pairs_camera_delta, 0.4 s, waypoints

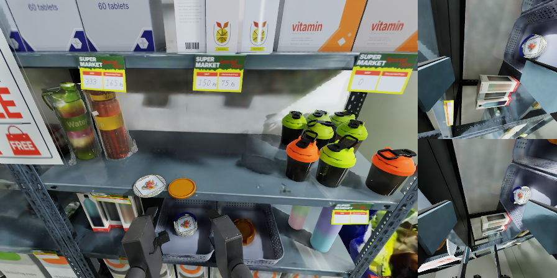R 13 266 608, -33 -21 92, 9 96 26, 82. L -163 258 609, 0 -28 96, 17 95 27, 81. Base. Camera 823, 0 -87 -50

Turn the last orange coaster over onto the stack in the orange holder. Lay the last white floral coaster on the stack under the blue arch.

R: position x=-75 y=-114 z=-83 rotation rx=+4.7 ry=-0.9 rz=+1.6 grip=+1 | L: position x=-23 y=-108 z=-76 rotation rx=+4.1 ry=-3.6 rz=+9.7 grip=+1 | base forward=+0 left=+0 turn_left=+0.0
